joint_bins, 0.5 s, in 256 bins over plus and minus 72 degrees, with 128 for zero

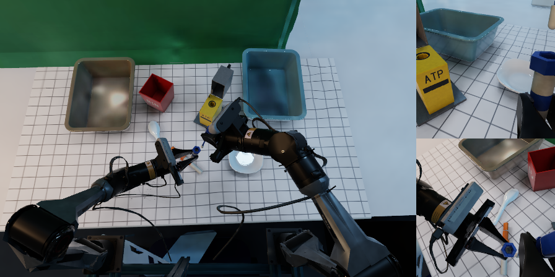R joints 22 78 -70 40 50 -40, 291 -46 283, 36 71 -61, 80 -57 -19, 15. L joints -26 95 -32 51 -53 -24, 275 2 139, 37 -89 -26, -92 -39 0, 16. Camera 73 -32 878, 33 -2 -94, -3 -100 1

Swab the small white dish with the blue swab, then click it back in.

129 129 130 130 125 125 0 128 128 128 128 128 128 0
